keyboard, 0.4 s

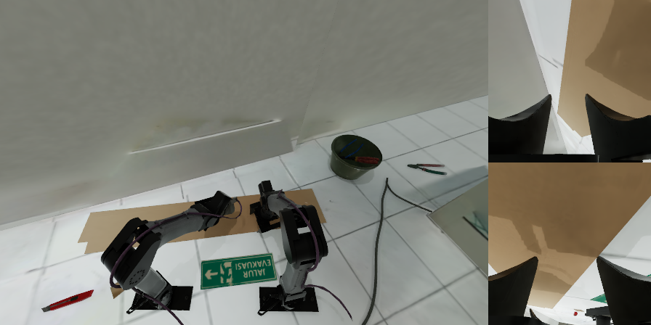R 63 876 384, -8 99 12, 35 14 -93, 87. L -194 808 418, -24 72 65, 23 69 -68, 50. Camera 895, 0 76 65, 100 -1 0

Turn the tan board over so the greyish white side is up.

R> a13 r1 w38 L> x1
